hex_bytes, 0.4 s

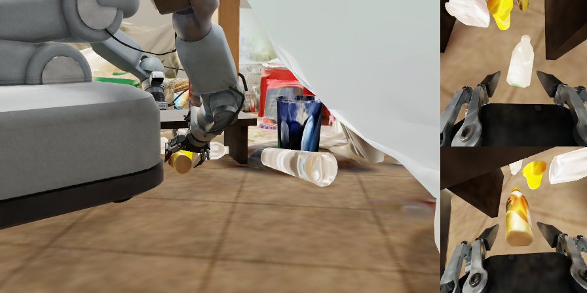R -111 331 1337, -41 69 60, 91 26 32, 83. L -184 336 1594, 21 80 -57, -94 0 -34, 75. Camera 339, 0 21 98, 100 -1 0

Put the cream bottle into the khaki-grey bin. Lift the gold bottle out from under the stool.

7F68138037EB81F802B377FC7F37FC8117FE7FBC5C
